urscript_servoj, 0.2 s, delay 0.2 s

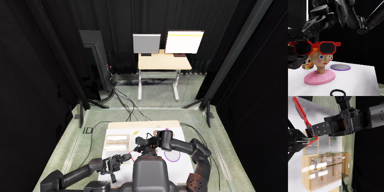R joints -53 -36 59 -130 -59 66 17, 319 73 192, 0 71 -71, 100 1 0, 0. L joints -25 82 -75 -121 -49 -17 36, 288 119 153, 33 -94 0, 0 0 -100, 30. Camera -42 38 1211, 68 -4 -73, -3 -100 2
servoj([-0.9238, -0.6239, 1.0356, -2.2666, -1.0225, 1.1508, 0.3048]) # right
rq_move(255) # right
servoj([-0.4325, 1.4299, -1.3026, -2.1102, -0.8584, -0.3035, 0.6277]) # left
rq_move(182) # left

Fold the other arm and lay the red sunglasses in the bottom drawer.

servoj([-0.9640, -0.5710, 1.1224, -2.1118, -0.8993, 1.0560, 0.4030]) # right
servoj([-0.4333, 1.4295, -1.3030, -2.1106, -0.8584, -0.3022, 0.6278]) # left
rq_move(209) # left
